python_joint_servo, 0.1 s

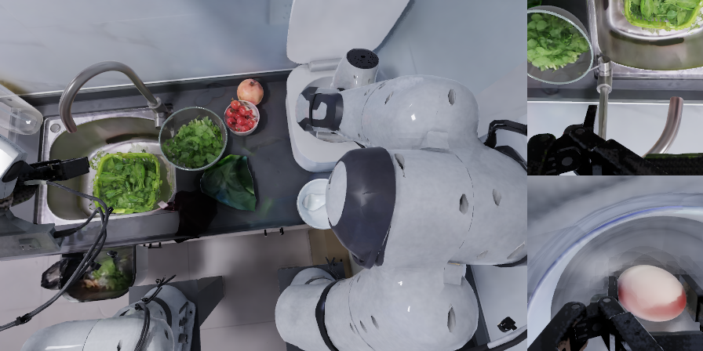R joints -16 18 3 -134 -2 147 -2, 481 -331 45, -9 3 -100, 20 98 1, 54. L joints -2 -64 13 -161 9 125 0, 343 276 386, 45 -2 -89, -1 100 -3, 88. Camera 150 -88 913, 24 -3 -97, -11 -99 0
right.servo_j([-0.282, 0.317, 0.049, -2.339, -0.036, 2.567, -0.042])
right.gripper.move(0.054)
left.servo_j([-0.042, -1.113, 0.227, -2.816, 0.153, 2.179, 0.000])
left.gripper.move(0.088)

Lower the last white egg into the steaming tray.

right.servo_j([-0.279, 0.315, 0.046, -2.341, -0.045, 2.572, -0.035])
right.gripper.move(0.067)
